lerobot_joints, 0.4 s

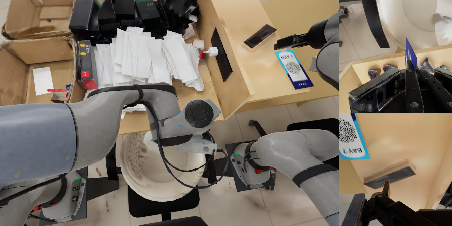R joints -2 -63 -8 -158 -5 125 -6, 349 -507 395, 48 -1 -87, -1 100 -2, 88. L joints -82 15 5 -119 8 146 -70, 150 -165 157, 13 -17 -98, 25 96 -14, 2. Camera -12 0 852, 33 -9 -94, -15 -99 5
{"right_j1.pos": -2.2, "right_j2.pos": -63.5, "right_j3.pos": -7.6, "right_j4.pos": -158.5, "right_j5.pos": -4.9, "right_j6.pos": 124.9, "right_j7.pos": -6.2, "right_grip.pos": 100, "left_j1.pos": -82.1, "left_j2.pos": 14.8, "left_j3.pos": 4.5, "left_j4.pos": -119.2, "left_j5.pos": 8.3, "left_j6.pos": 145.5, "left_j7.pos": -70.2, "left_grip.pos": 3}

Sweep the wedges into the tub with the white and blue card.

{"right_j1.pos": -2.2, "right_j2.pos": -63.5, "right_j3.pos": -7.6, "right_j4.pos": -158.5, "right_j5.pos": -4.9, "right_j6.pos": 124.9, "right_j7.pos": -6.2, "right_grip.pos": 100, "left_j1.pos": -82.2, "left_j2.pos": 15.6, "left_j3.pos": 5.1, "left_j4.pos": -118.4, "left_j5.pos": 8.9, "left_j6.pos": 145.7, "left_j7.pos": -71.1, "left_grip.pos": 0}
